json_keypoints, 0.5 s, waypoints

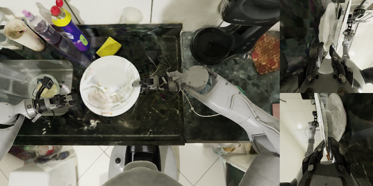R 428 40 265, -1 95 -31, 0 -31 -95, 7. L 380 307 225, 33 -87 -37, 12 -35 93, 16. Camera 294 0 857, 17 3 -99, 1 -100 -3
{"right": {"points": [428.8, -74.1, 302.1, 428.0, 44.1, 277.2, 427.9, 35.8, 252.0]}, "left": {"points": [341.0, 411.3, 269.9, 382.5, 300.7, 242.3, 378.0, 313.3, 208.7]}}

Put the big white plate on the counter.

{"right": {"points": [428.0, -85.9, 314.3, 427.7, 31.3, 286.5, 427.7, 25.1, 267.5]}, "left": {"points": [340.9, 408.6, 278.1, 381.5, 298.9, 243.8, 374.8, 317.1, 205.0]}}
